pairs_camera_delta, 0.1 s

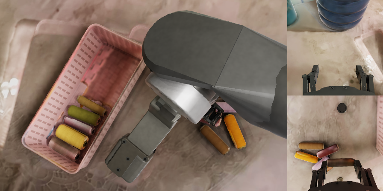R 70 9 632, 8 12 99, -77 -62 14, 54. L -486 -65 590, 56 -53 64, 82 49 -30, 72. Camera 692, -20 -22 -95

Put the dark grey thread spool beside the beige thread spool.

R: position x=-64 y=-12 z=+0 rotation rx=-2.2 ry=+1.7 rz=-4.2 grip=-5
